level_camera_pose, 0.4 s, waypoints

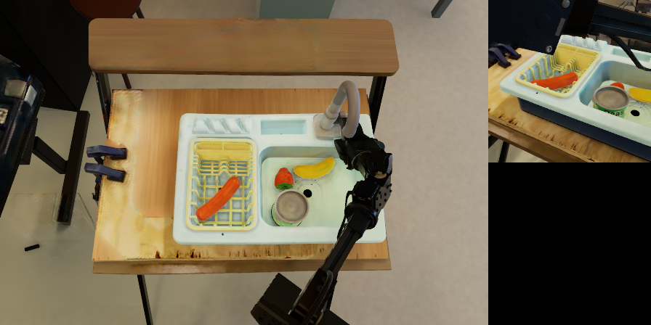R 213 674 307, -11 59 80, -8 -81 58, 41. Camera 766, 3 94 34, 100 -4 0
R553668327489559580492419558041

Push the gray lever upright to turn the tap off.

R553666326488557581492418557042
